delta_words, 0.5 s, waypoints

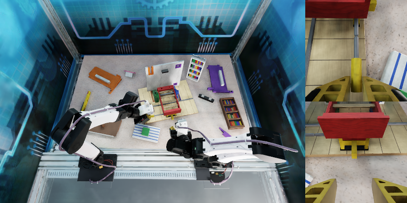R 113 865 314, -18 51 84, 98 0 21, 36. L -43 882 387, 68 72 12, 20 -3 -98, 11. Camera 942, -2 88 48, 100 2 0

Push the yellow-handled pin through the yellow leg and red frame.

R left 16 down 43 away 71 tipaway 0 close 1 L right 2 down 2 near 2 tipaway 1 close 11
